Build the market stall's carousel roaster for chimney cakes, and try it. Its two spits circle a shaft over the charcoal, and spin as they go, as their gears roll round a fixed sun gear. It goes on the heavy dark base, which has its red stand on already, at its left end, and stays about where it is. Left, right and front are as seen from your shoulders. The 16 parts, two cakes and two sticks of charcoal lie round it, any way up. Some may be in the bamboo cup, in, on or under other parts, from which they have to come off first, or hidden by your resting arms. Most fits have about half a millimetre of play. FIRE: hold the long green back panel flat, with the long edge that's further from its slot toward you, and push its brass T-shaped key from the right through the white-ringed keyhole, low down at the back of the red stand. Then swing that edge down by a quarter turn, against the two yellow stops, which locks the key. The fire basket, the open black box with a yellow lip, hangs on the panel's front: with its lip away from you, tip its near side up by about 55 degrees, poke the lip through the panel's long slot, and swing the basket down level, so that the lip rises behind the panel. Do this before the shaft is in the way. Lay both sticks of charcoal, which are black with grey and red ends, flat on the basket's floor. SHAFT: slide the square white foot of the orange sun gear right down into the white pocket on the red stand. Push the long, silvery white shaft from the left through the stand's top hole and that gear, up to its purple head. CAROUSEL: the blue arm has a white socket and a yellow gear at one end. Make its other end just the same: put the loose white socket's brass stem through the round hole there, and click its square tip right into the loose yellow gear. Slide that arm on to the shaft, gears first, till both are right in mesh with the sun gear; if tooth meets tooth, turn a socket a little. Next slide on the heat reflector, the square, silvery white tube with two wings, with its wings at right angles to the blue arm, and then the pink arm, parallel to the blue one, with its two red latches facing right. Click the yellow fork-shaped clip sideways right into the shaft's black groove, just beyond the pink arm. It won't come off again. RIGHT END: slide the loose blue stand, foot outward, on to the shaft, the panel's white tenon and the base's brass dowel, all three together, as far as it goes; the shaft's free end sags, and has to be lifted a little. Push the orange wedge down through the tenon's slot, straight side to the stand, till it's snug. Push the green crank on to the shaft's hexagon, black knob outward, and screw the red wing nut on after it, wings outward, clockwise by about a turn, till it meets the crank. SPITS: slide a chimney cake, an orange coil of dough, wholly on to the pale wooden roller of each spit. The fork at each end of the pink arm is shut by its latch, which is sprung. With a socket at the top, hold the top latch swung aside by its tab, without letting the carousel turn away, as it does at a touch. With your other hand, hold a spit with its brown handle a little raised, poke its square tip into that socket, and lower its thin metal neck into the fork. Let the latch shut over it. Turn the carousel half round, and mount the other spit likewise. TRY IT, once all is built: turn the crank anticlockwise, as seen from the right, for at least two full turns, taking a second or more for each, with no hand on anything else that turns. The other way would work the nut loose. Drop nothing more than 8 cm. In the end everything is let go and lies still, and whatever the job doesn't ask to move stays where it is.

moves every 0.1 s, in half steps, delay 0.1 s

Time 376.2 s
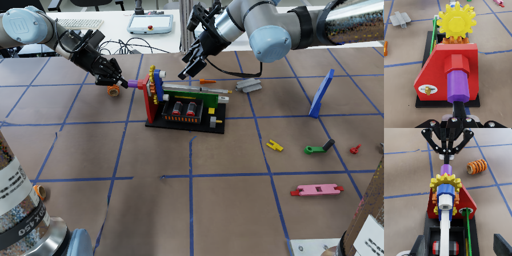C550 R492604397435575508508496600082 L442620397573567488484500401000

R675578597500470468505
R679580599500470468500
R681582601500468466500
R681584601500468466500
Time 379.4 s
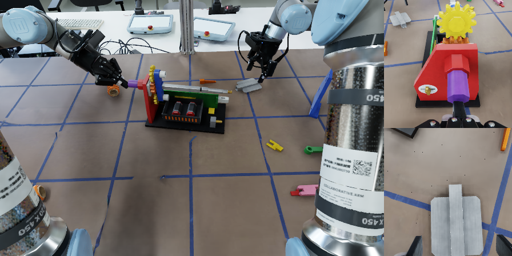C550 R559645438476597491465500594087 L442620397573567488484500401000

R482562494
R488544496
R492528496
R496516498500500500460
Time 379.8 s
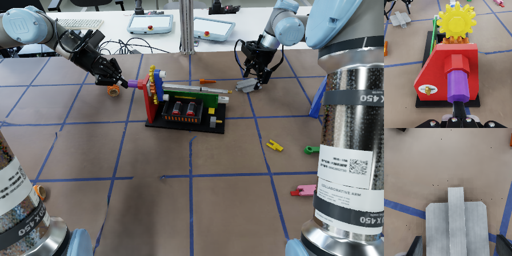C550 R557652437476597492465500594087 L442620397573567488484500401000

R498508498500500500460
R498504498500500500460
hold
R498502498500500500460
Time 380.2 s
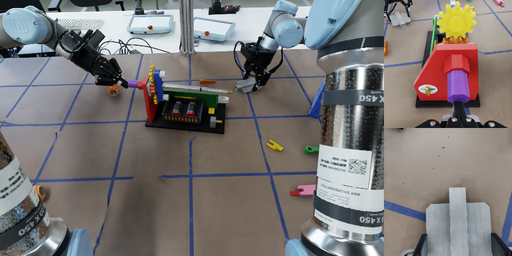C550 R557654437476597492465499594075 L442620397573567488484500401000

R498502498500500500460
R498502498500500500460
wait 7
R498484498
R498468498
R498442492
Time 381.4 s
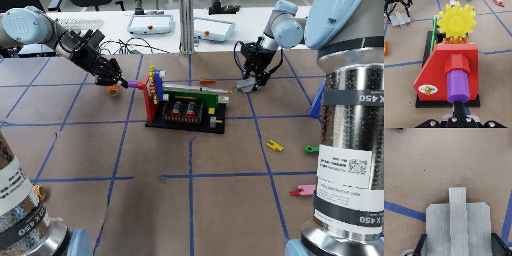C550 R557654437476597492465499594076 L442620397573567488484500401000

R500418490500502500490
R500412470502508500490
R500416446502514500490
R501420404500524502490
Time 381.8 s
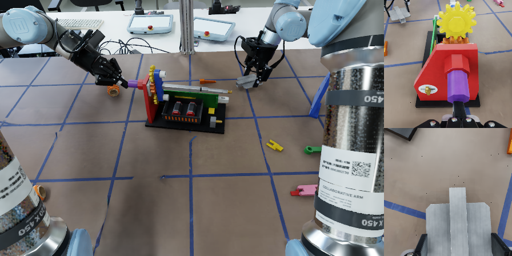C550 R557647435476597492466500594076 L442620397573567488484500401000

R503422370500534502490
R501420340500542502490
R501418320498546502490
R501418310498548502490
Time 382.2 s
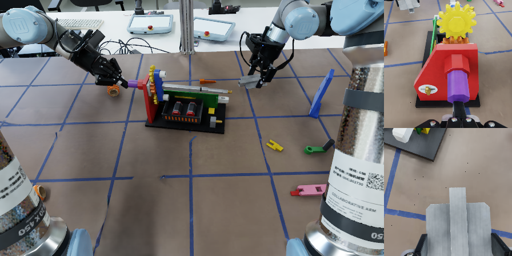C550 R557637421475597494478500598076 L442620397573567488484500401000

R502418306498550502490
R501424318498546502490
R499430330500544502490
R491442360500536502490
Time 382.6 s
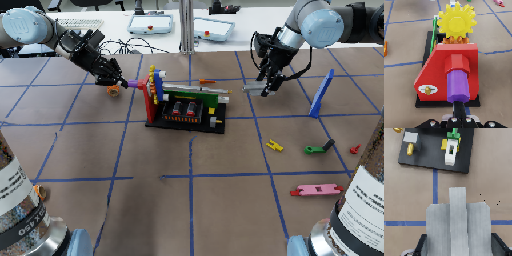C550 R557628399474596498498501600076 L442620397573567488484500401000

R485452386500530502490
R467466424500520502490
R454476454500514500490
R448484476500508500490
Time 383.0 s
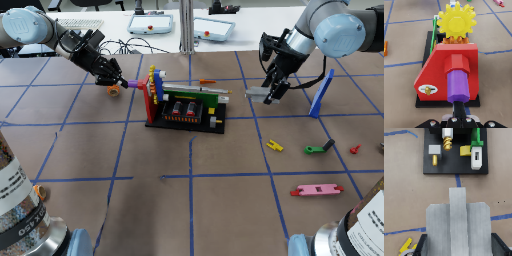C550 R555622384473596501511502599076 L442620397573567488484500401000

R446488492
R460492498
R474494500
R486494502
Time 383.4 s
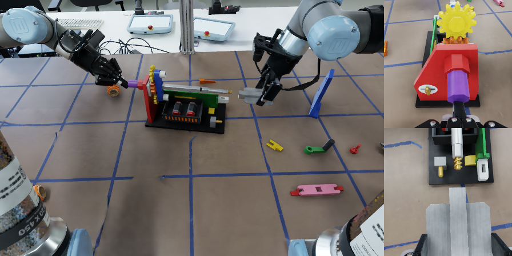C550 R549621382473596502514502599076 L442620397573567488484500401000

R492496502
R496496502
R498496502
R500496502
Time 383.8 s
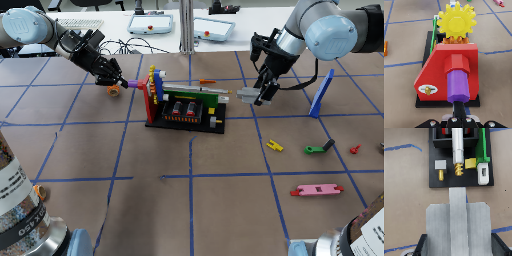C550 R548621382473596502514502599076 L442620397573567488484500401000

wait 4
R494496502
R488494506498500498490
R488494504
R490496504
R484502502
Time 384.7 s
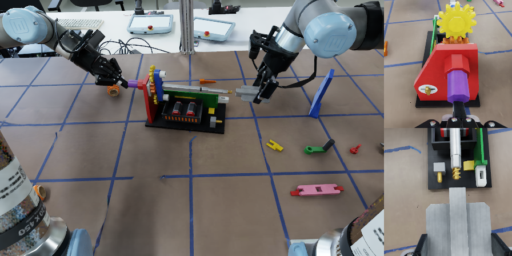C550 R547619383474596502514502599076 L442620397573567488484500401000

R480502502
R472504504
R466504504
R458504506
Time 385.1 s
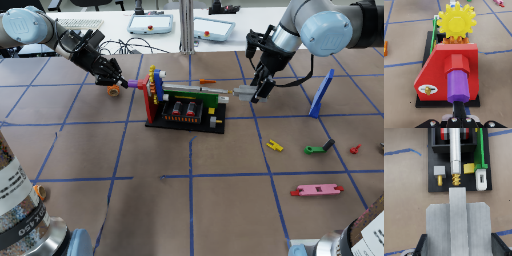C550 R545619383474597502514502599076 L442620397573567488484500401000

R454502508
R450502508
R446502508
R440502510
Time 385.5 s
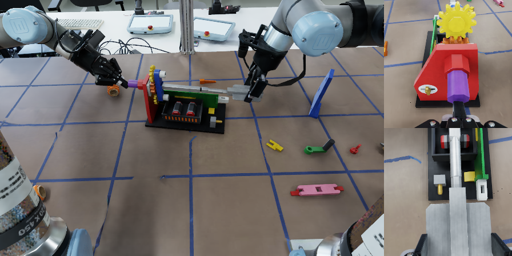C550 R539619384474597502514502599076 L442620397573567488484500401000

R434502509
R434502509
R434504509
R438504510
